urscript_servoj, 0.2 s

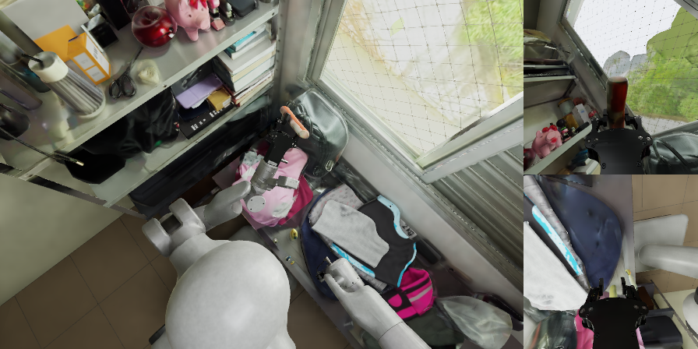R joints 106 44 -134 -125 -105 -57 -5, 269 -166 172, 0 0 -100, -99 12 0, 36. L joints 9 14 17 -136 42 26 25, 418 246 567, 81 27 53, 55 -65 -52, 34. Camera 119 25 1201, 20 24 -95, 76 -65 0
servoj([1.8548, 0.7744, -2.3359, -2.1764, -1.8389, -0.9871, -0.0914]) # right
rq_move(125) # right
servoj([0.1608, 0.2416, 0.2977, -2.3745, 0.7372, 0.4615, 0.4411]) # left
rq_move(131) # left

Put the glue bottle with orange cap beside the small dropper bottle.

rq_move(123) # right
servoj([0.2214, 0.2649, 0.2986, -2.3680, 0.6721, 0.3981, 0.4201]) # left
rq_move(255) # left
